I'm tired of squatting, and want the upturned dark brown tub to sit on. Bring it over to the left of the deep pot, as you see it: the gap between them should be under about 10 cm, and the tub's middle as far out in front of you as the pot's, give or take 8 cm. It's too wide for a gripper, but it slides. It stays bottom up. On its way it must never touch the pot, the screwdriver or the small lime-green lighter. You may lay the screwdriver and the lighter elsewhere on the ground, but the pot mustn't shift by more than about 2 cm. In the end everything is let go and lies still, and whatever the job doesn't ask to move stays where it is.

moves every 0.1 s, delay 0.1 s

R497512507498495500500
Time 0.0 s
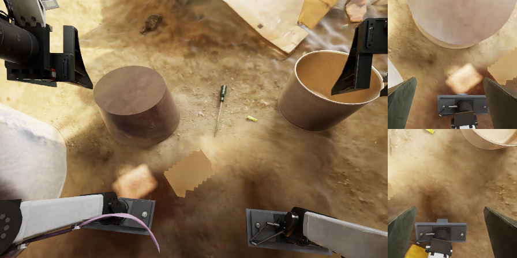C565 R576567302504588547600501491087 L426566315503588548600502491087

R493524514497491500500
R490533520496486499490
R487536522496484499490
R487534521496483500494
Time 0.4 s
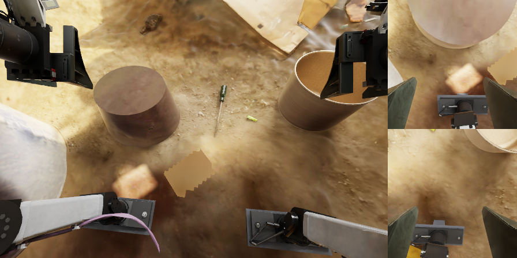C565 R575575306501590543600499499080 L426566315503588548600502491087

R486534521496483500493
R485534522496482500494
R485534522497482500500
R485534522497482500493
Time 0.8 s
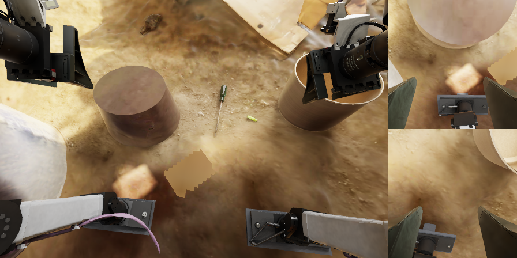C565 R571589314495593537598498517072 L426566315503588548600502491087

R485534522497482500493
R485534522497482500500
R485535521496482499494
R484535522497482499494
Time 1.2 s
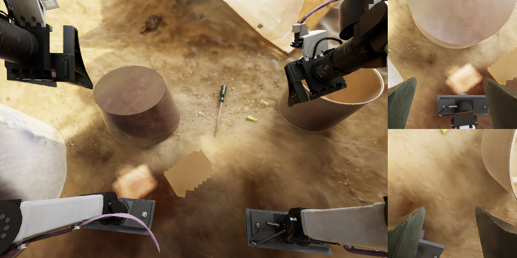C565 R568601320491595531594497534063 L426566315503588548600502491087

R484535521497483499500
R485535521497483499494
R486536521497483499494
R486537521497482498500
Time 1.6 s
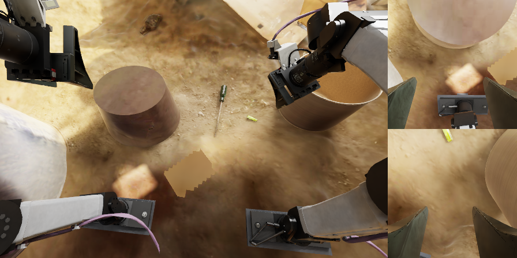C565 R565611326489596526588497547056 L426566315503588548600502491087

R486538520497482498494
R486538520498483498494
R487537520498484498500
R488538519498485498495
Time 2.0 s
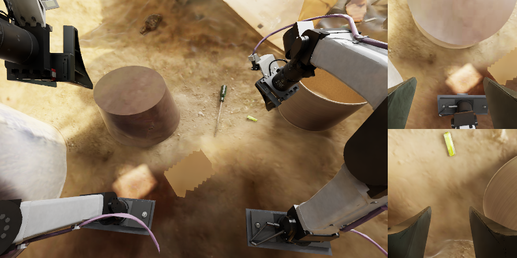C565 R561624332488597520579497561049 L426566315503588548600502491087

R489539519499486498495
R490535519500487498500
R492523514501490498500
R494519511501493498500
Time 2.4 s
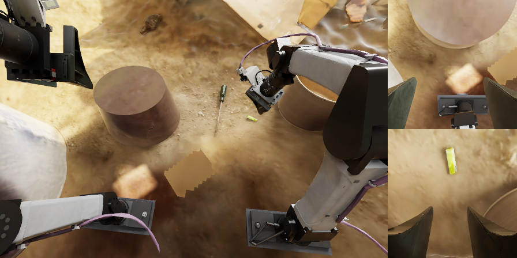C565 R558638335488598515570498571044 L426566315503588548600502491087

R496517510502496499500
R496519507501497499500
R496519502
R496518500
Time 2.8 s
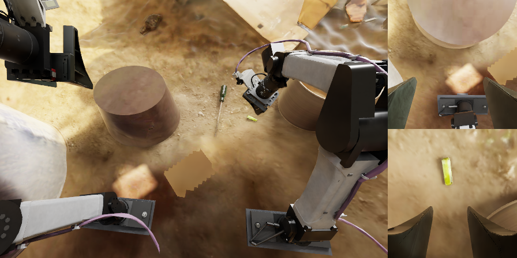C565 R558643338488598516567496574044 L426566315503588548600502491087

R495515501
R496513502
R496513501500498500500
R496513501
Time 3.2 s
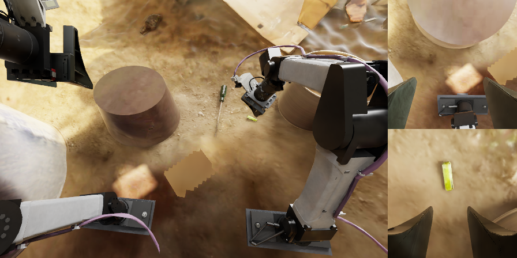C565 R558647338489598516567496574044 L426566315503588548600502491087

R496513500
R495510500
R496507501
R496505501
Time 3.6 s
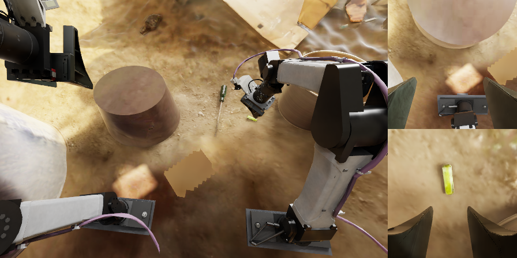C565 R557649338489598516567496574044 L426566315503588548600502491087

R496505502
R496504502
R496504502
R496504502
R497504502
R497504502
R497504502
R497504502
R496504502
R496504502
R495514504
R493524505
R493530504
R493530501
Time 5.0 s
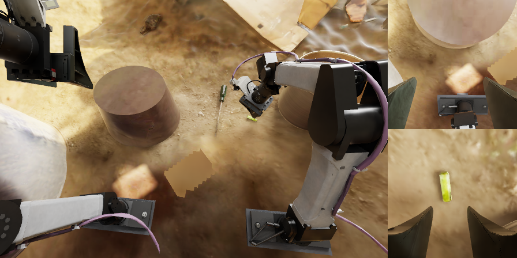C565 R556654340488598517566495575044 L426566315503588548600502491087

R494524501
R494519502
R495515501
R495513501
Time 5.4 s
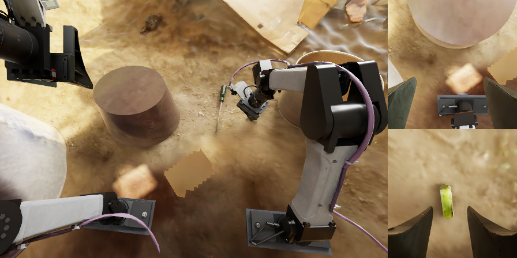C565 R556660340488598516565495575044 L426566315503588548600502491087

R496510500499500500460
R496507500499500500460
R496505501500500501477
R496503501500500501486
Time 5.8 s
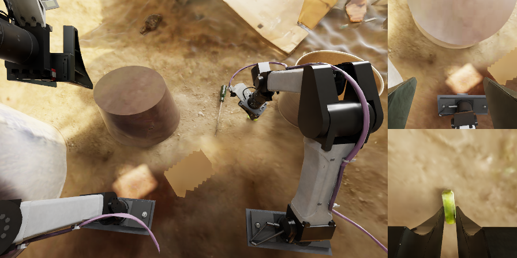C565 R556662340489598515565496576014 L426566315503588548600502491087

R496503501500500501486
R496503501500500501486
R496482506503500501490
R496460511505500501490
R496443515507500501490
R496428527513500501490
R496437533515500501490
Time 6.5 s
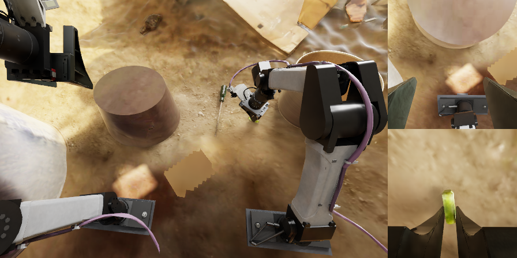C565 R556655338489599512565498576014 L426566315503588548600502491087

R496460522510500501490
R497483508504500501490
R497493501
R497496501501500501490
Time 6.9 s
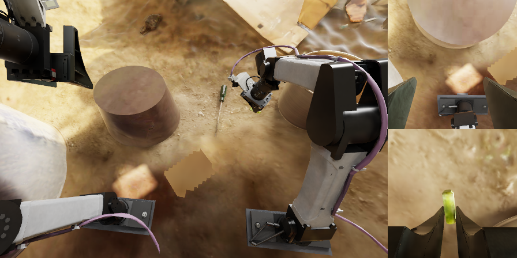C565 R556648342489598517565494575014 L426566315503588548600502491087

R497498499
R497499498500500501490
R497502497499500501490
R497502497499500501490
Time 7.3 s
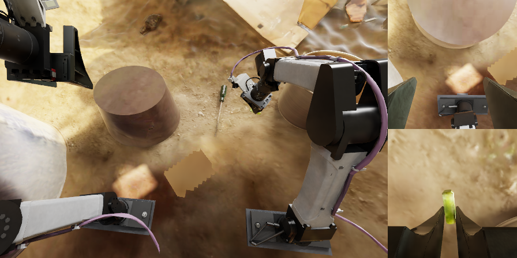C565 R556649341489598516565495576014 L426566315503588548600502491087

R497503497
R497503497
R497502499
R497501500
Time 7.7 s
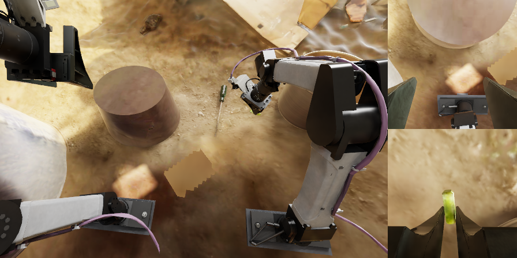C565 R556650340489598516565496576014 L426566315503588548600502491087

R497500501
R497500501
R497500501
R497500501
R497500501
R497500501
R497500501
R497500501
R498500500
R498500501
hold
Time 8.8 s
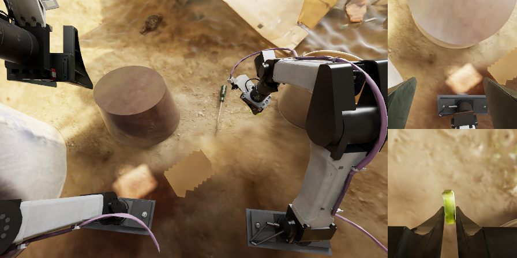C565 R555650340488598515565496576014 L426566315503588548600502491087

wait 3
R504498489500504501490
R508496477501508502490
R513492463501512503490
R515479464504514503490
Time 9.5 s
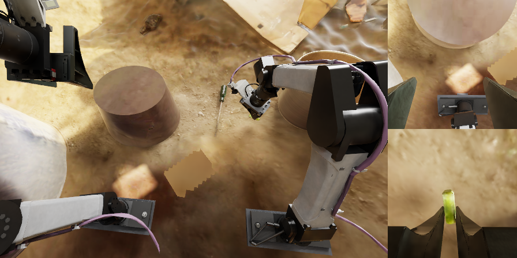C565 R555653334488598512567499574014 L426566315503588548600502491087

R517473473507515503490
R518475472507515503490
R517480467506516503490
R516483467504515503490
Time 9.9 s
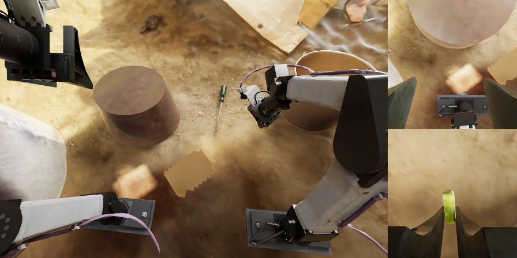C565 R560649320487597518578499563014 L426566315503588548600502491087

R517483468505515503490
R517484467506515503490
R516485469505514503490
R515490469505514502490
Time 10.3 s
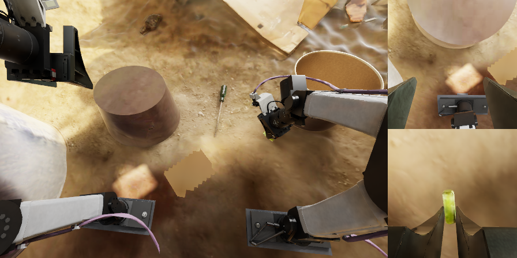C565 R564646310487597521585500552014 L426566315503588548600502491087

R514495472506513502490
R514497471505512502490
R511501480504510502490
R509505487504507501490
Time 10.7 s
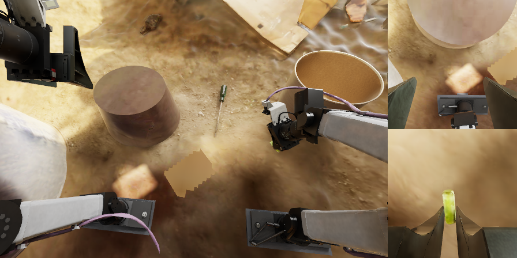C565 R568647299488596527592501540014 L426566315503588548600502491087

R506507491503505501490
R506505491502504500490
R506503494503504500490
R506501495503504500490
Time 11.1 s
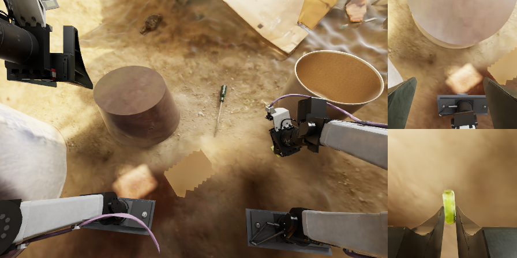C565 R568650297488595528593501537014 L426566315503588548600502491087

R505502497502503500490
R504502499502502500490
R504504500
R504505497
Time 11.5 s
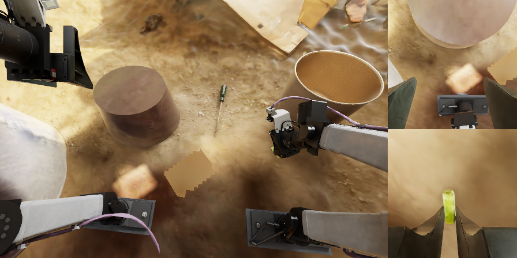C565 R569651297488595530593500536014 L426566315503588548600502491087

R504504496500502500519
R504502496500502500519
R504501496500502500515
R504501496
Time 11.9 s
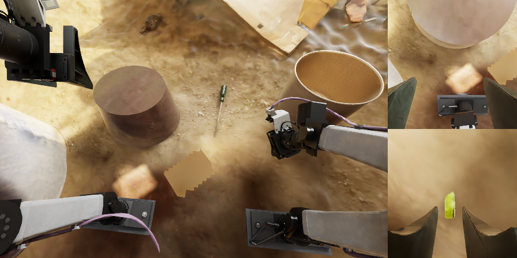C565 R569652297488595530593500536031 L426566315503588548600502491087

R504501497
R504500497
R504500497
R504500497
R504500497
R504500497
R503500498
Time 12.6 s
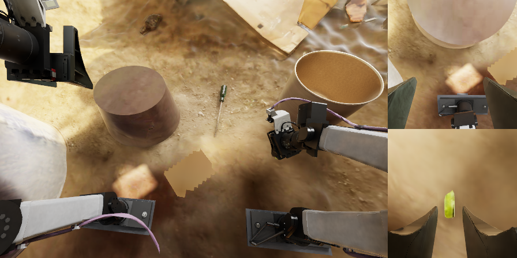C565 R569653296488595530594501535032 L426566315503588548600502491087

R502500499
hold
hold
R500486502500500500506
R500473503500500500506
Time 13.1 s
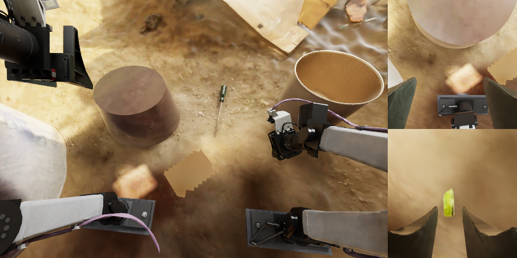C565 R569653295488595529594502534034 L426566315503588548600502491087

R495459521504502499512
R492447546510505498509
R487459554510507498507
R484474551508509499500
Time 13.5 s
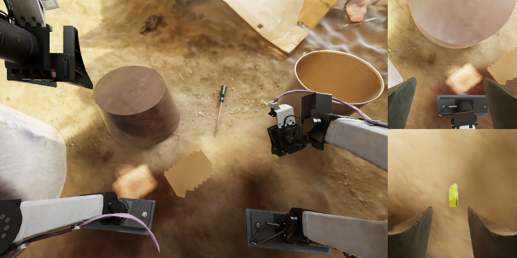C565 R566642302488594531595502532046 L426566315503588548600502491087

R483488546505511499500
R488494535503509499500
R488493537504510499500
R487492542505510498500
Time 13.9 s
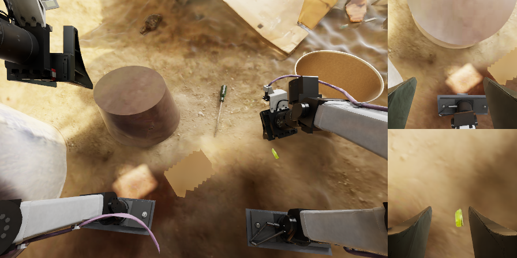C565 R561641311489593534597503525047 L426566315503588548600502491087

R483492550506510498500
R487492539505508498500
R487492539505509498506
R486492542506510498506
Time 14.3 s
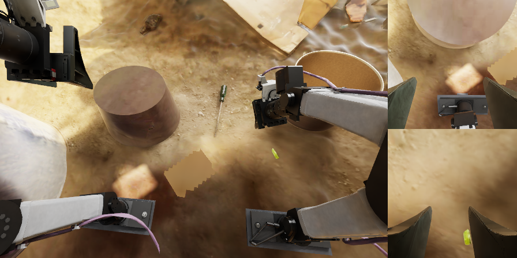C565 R555641322491592537599503517050 L426566315503588548600502491087

R483492549507510498500
R487493539506508498500
R487493539506509498500
R485492543506509497500
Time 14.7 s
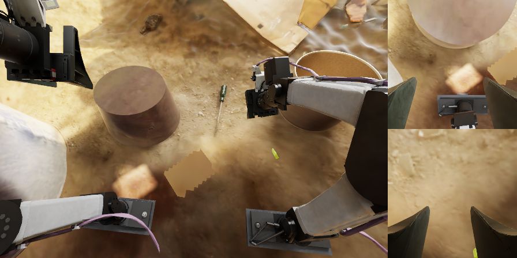C565 R551641332493591541599503510053 L426566315503588548600502491087

R481492549506510497500
R485493539505508497500
R486493536505509498505
R486494538505509497505
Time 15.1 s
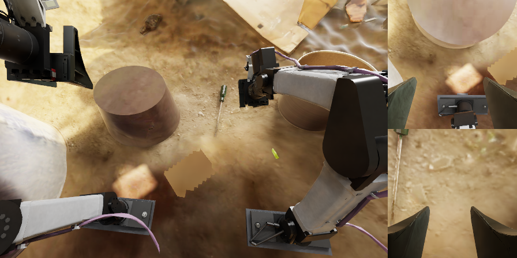C565 R545641345497589546600502502055 L426566315503588548600502491087

R482494545505510497500
R485495535504508497500
R485495535505509497500
R485495537505509497500
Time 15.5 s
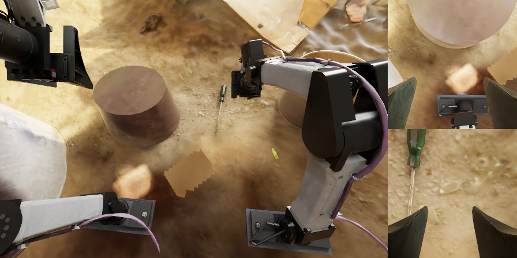C565 R539641356501587549600502495057 L426566315503588548600502491087

R481496544506510497500
R485497532504508497500
R486502531504508497500
R486505533504508497500
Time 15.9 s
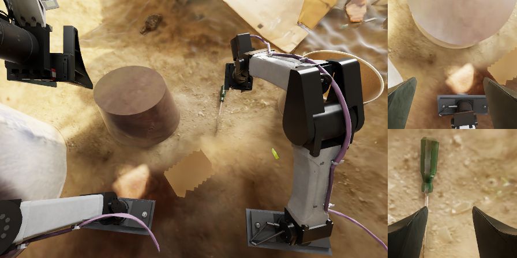C565 R534642367505586551599502487057 L426566315503588547600502491087

R485506536505508496500
R487505525504507496500
R490507518504505497500
R493506515504504497500
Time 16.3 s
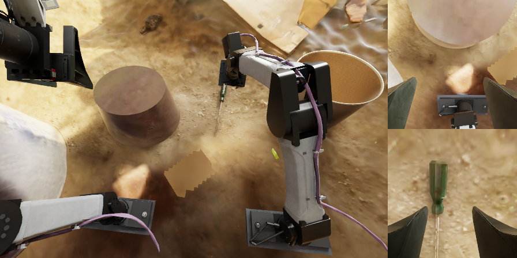C565 R530646375509585553598501482057 L426566315503588547600502491087

R494508515503504497500
R494507515503503497500
R493505513503503497500
R493503511503502497500
